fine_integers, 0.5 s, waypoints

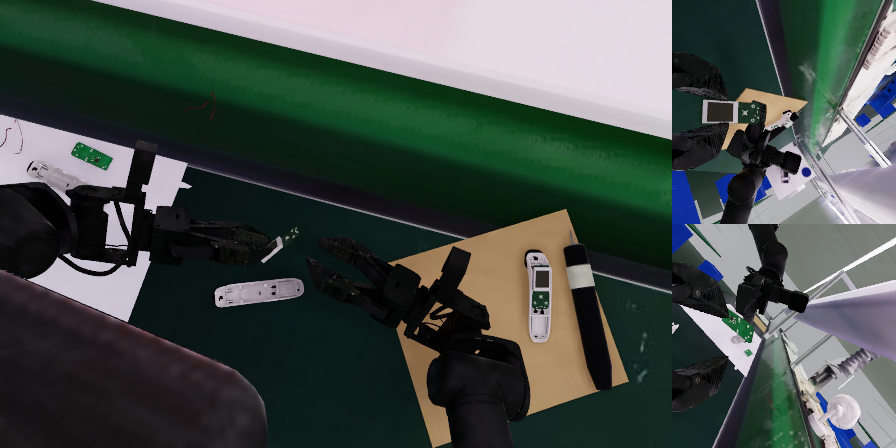R 267 -6 129, 6 100 2, 77 -4 -64, 46. L 242 64 144, 33 -88 -33, -45 -46 77, 26. Camera 175 -85 945, 18 8 -98, 42 -91 0
26667,-646,12939,-14693,-6378,-7363,4604,24188,6447,14408,19501,-2573,6508,2640

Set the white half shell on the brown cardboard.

23964,239,9394,-13794,-14003,-6446,5130,19183,8839,12902,23690,-8754,5757,0
